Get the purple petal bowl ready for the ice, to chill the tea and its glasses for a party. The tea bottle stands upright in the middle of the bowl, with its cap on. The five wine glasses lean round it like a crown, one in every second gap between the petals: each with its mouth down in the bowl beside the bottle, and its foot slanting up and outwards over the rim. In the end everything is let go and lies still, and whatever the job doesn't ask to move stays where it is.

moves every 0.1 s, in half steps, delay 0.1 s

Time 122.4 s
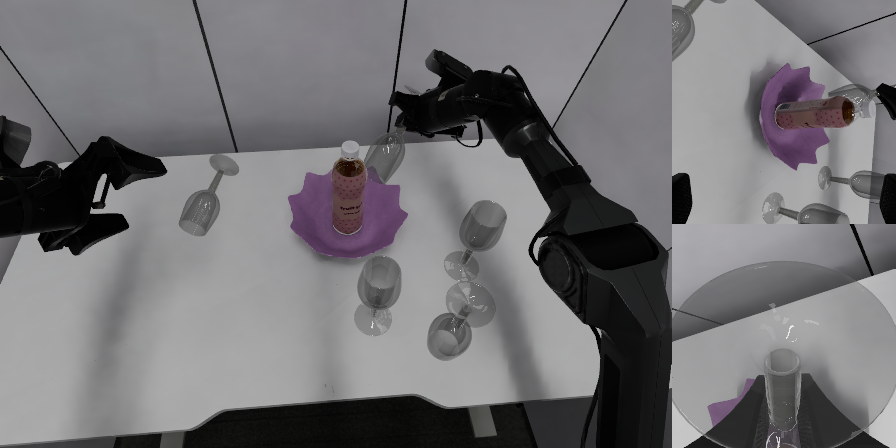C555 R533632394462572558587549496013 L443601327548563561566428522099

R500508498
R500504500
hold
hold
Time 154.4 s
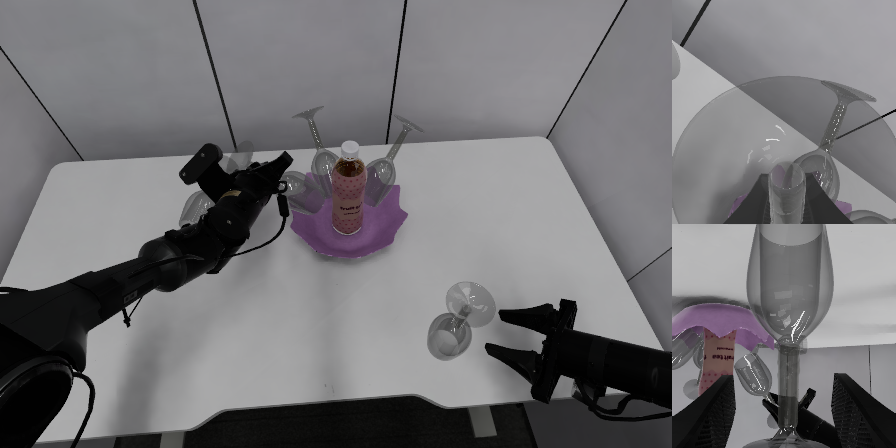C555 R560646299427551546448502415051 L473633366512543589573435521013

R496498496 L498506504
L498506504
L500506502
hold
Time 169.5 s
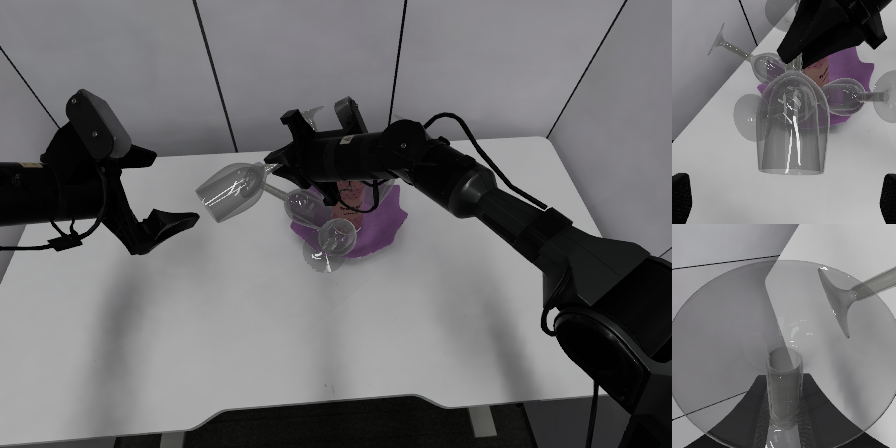C555 R480614352422548541539588471013 L452599327552563558560520423099

R628502506541550485490 L470480470512484503500
R654506509542562481490 L479492490506488502500
R664514500538564473490 L484502503502492502500
R663518488537562467490 L488504505500494500500
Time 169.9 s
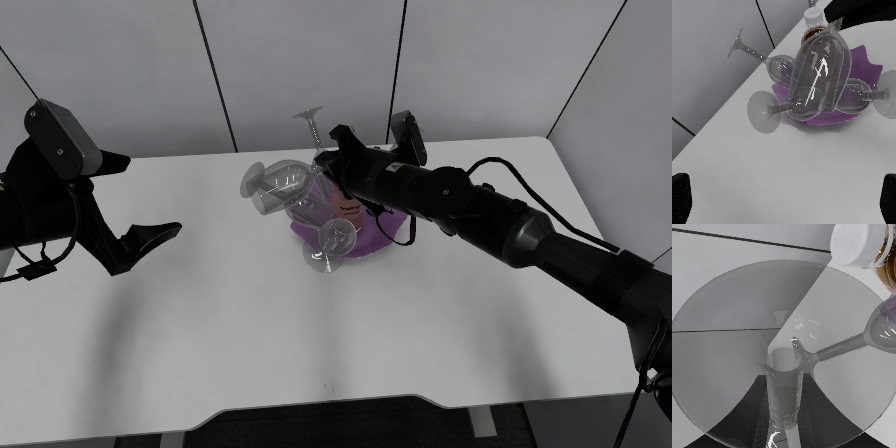C555 R501613352441541570540590481013 L449595321548560564564526428099

R652538473526554454490 L488502505
R643554465516546447490 L488502505
R618560479506538446490 L492502503
R599560493502536450490 L496502502
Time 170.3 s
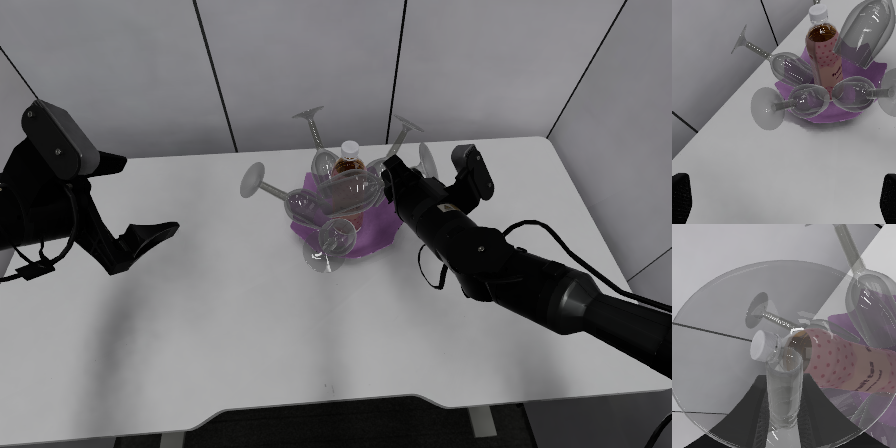C555 R525617348474539588554582480013 L448595322547560564565526429099

R575556516499538456490
R562558529499540458490
R538572535501534466490
R519576536502528474490
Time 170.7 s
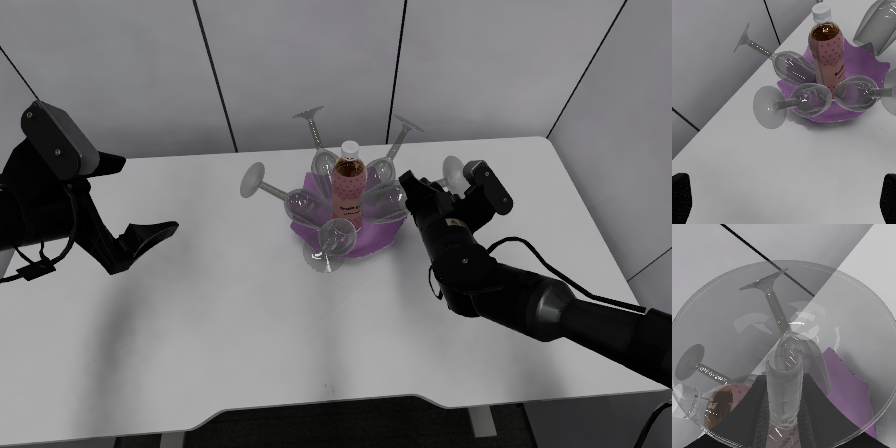C555 R538625350502540591566569468013 L448596322546560565566526429099

R508556523503516486490
R503530512503508492490
R500510506502502494490
R500506504
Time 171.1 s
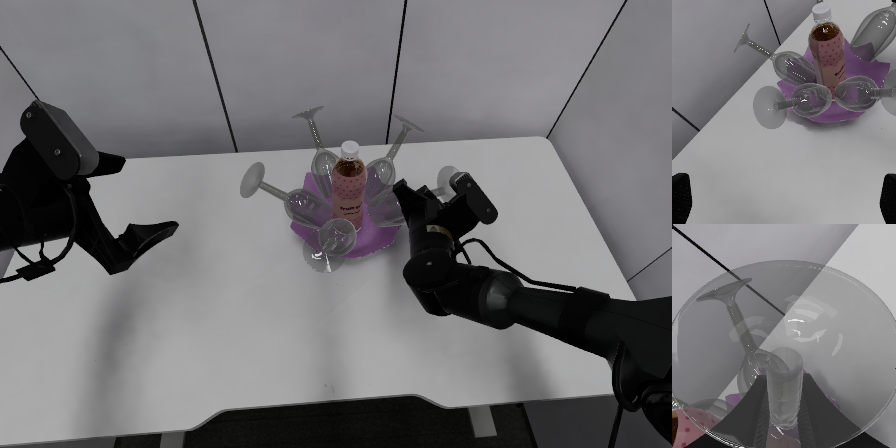C555 R540633353513539591566564462013 L448596322546560565566526429099

R500508502
R500510502
R500508502
R500506500
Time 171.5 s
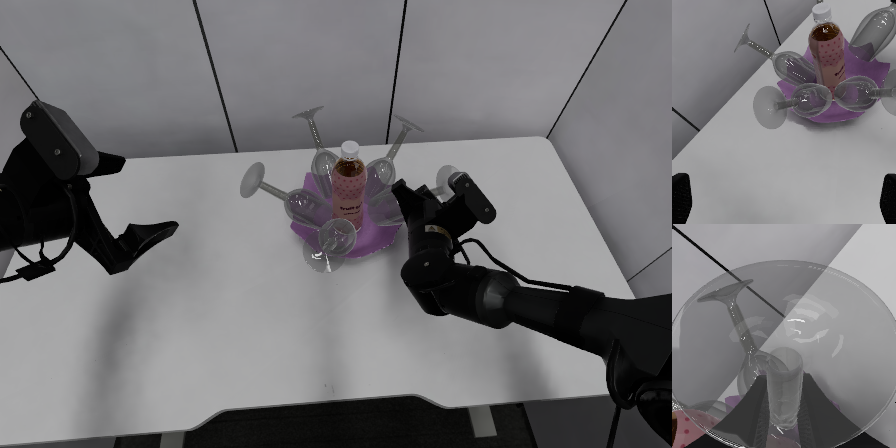C555 R539633354514539591567564463013 L448596322546560565566526429099

hold
hold
hold
R496520502
R490540505500502500490
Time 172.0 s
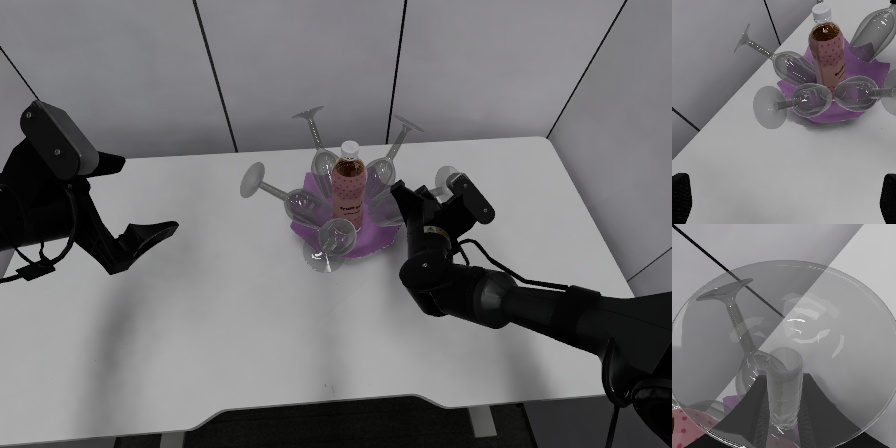C555 R539634354514538591568563463013 L448596322546560565566526429099

R487556507
R485560507
R489550507
R492540505
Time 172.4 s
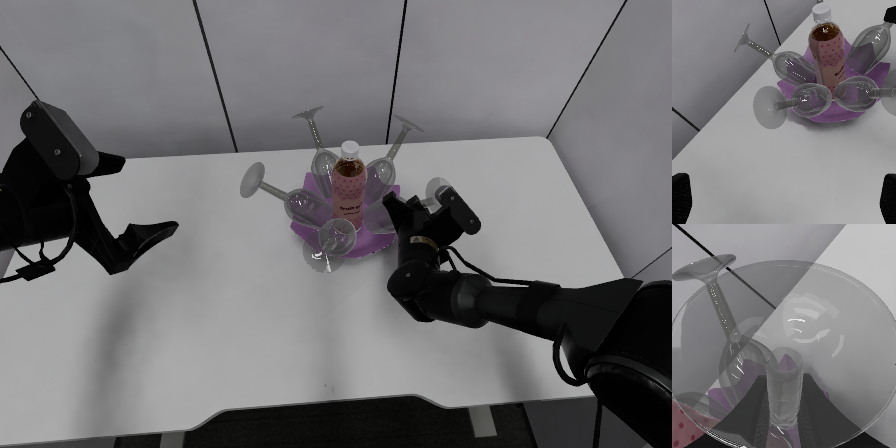C555 R537642355515539591568563462013 L448596322546560565566526429099

R496522502
R500510500
R502504500
hold
